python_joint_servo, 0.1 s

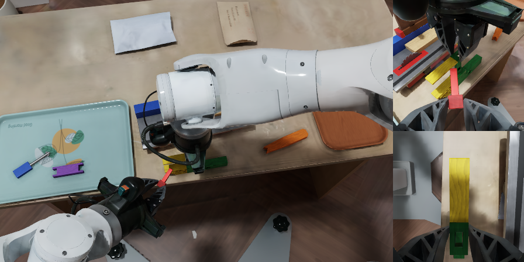R joints 2 -74 -24 -89 49 59 39, 381 6 94, 0 1 -100, 100 5 0, 17. L joints 55 -8 -12 -139 -61 17 17, 303 92 133, 52 -56 -64, -73 -69 1, 14. Camera 87 43 824, 43 -6 -90, -14 -99 0
right.servo_j([0.042, -1.294, -0.418, -1.555, 0.862, 1.034, 0.678])
right.gripper.move(0.017)
left.servo_j([0.968, -0.139, -0.202, -2.428, -1.071, 0.295, 0.291])
left.gripper.move(0.014)

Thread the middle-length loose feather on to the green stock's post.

right.servo_j([0.053, -1.322, -0.435, -1.543, 0.904, 1.027, 0.650])
right.gripper.move(0.000)
left.gripper.move(0.000)
